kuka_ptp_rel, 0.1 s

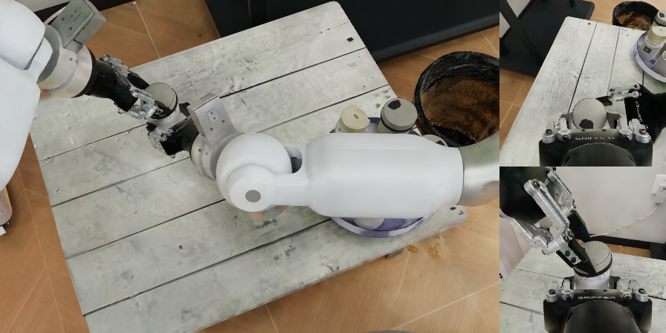R joints -9 75 -48 82 85 -20 54, 669 76 408, 80 19 -57, 24 -97 1, 54. L joints -37 -69 106 -50 -81 12 55, 668 80 462, 12 -54 -83, -97 -25 3, 56. Camera 123 156 1265, 42 -18 -89, -39 -92 0

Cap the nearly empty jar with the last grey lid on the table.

R: PTP_REL {A1 0.00, A2 -0.07, A3 0.01, A4 0.06, A5 0.01, A6 0.00, A7 -0.02}
R: GRIP(12.9)
L: PTP_REL {A1 -0.37, A2 -1.74, A3 0.80, A4 1.04, A5 0.68, A6 1.87, A7 0.85}
L: GRIP(15.8)
